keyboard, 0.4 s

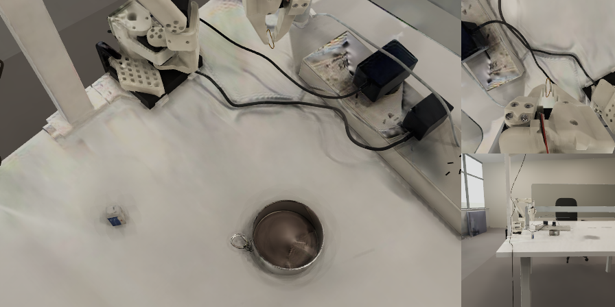R 62 432 380, 7 100 -3, -98 6 -19, 4. Camera 530, 0 89 46, 100 0 0

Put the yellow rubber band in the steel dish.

> d3 s42 e10 j1 x4
